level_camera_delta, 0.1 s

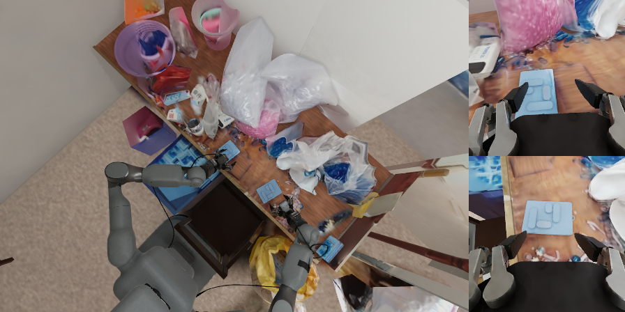R 248 1388 -47, -31 80 51, 85 -1 53, 94. L -13 1378 204, 56 70 44, 62 0 -78, 88. Camera 1436, 1 99 15, 100 -1 0

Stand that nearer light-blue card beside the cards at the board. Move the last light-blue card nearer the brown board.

R486501515506501504501 L488504509500499501501
